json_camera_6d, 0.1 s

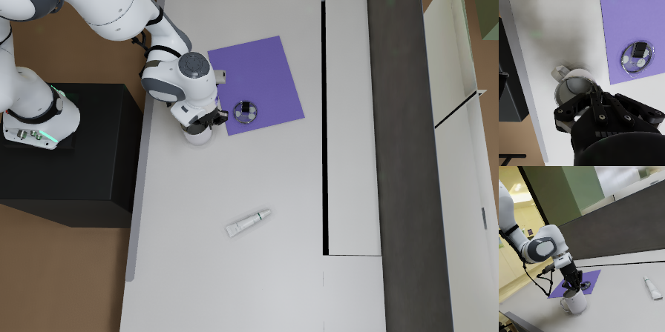R -127 -127 1235, 0 29 96, 100 3 -1, 11. Camera 1210, 0 -29 -96
{"arm": {"position": [-0.127, -0.127, 1.235], "rotation": [0.032, -0.957, 0.288, 1.000, 0.030, -0.010], "gripper": 0.011}}

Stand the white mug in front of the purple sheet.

{"arm": {"position": [-0.137, -0.131, 1.238], "rotation": [0.055, -0.956, 0.288, 0.998, 0.052, -0.018], "gripper": 0.000}}
